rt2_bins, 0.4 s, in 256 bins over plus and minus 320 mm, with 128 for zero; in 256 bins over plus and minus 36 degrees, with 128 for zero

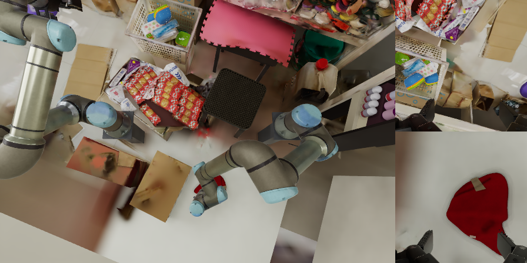R -350 -44 183, 27 -24 -93, -92 22 -32, 87. L 369 537 841, 49 -1 -87, -2 100 -2, 88. Camera -267 29 1540, 20 0 -98, 1 -100 0

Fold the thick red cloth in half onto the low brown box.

0 97 112 77 128 128 126 0 128 128 128 128 128 128 0
